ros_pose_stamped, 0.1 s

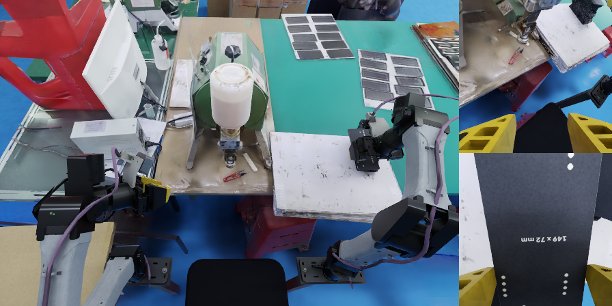R 298 -412 234, 26 -3 -97, 3 -100 4, 70. L 155 197 291, 45 -70 -55, -56 -70 44, 42. Camera -115 40 868, 55 -3 -84, -1 -100 2
right_pose: {position: {x: 0.2977, y: -0.4121, z: 0.2335}, orientation: {x: 0.991, y: 0.018, z: 0.131, w: 0.015}}
right_gripper: {position: 0.0704}
left_pose: {position: {x: 0.1548, y: 0.1974, z: 0.2910}, orientation: {x: 0.859, y: -0.197, z: 0.336, w: 0.333}}
left_gripper: {position: 0.0422}

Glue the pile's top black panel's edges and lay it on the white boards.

right_pose: {position: {x: 0.2725, y: -0.3826, z: 0.2377}, orientation: {x: 0.982, y: 0.112, z: 0.150, w: -0.016}}
right_gripper: {position: 0.0633}
left_pose: {position: {x: 0.1591, y: 0.1865, z: 0.2931}, orientation: {x: 0.868, y: -0.134, z: 0.315, w: 0.361}}
left_gripper: {position: 0.0424}
